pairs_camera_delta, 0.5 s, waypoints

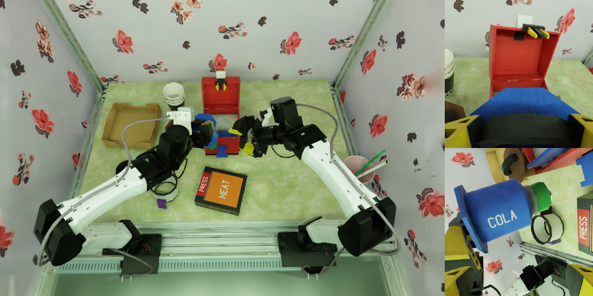R 47 -29 828, -81 6 58, 46 68 57, 70. L -76 -79 837, 34 -63 70, 93 9 -36, 66. Camera 985, -1 -49 -87

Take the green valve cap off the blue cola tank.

R: position x=-33 y=+17 z=+21 rotation rx=+14.9 ry=-1.9 rz=-16.4 grip=+1 | L: position x=-24 y=+44 z=+50 rotation rx=-27.9 ry=+10.4 rz=-7.9 grip=-41
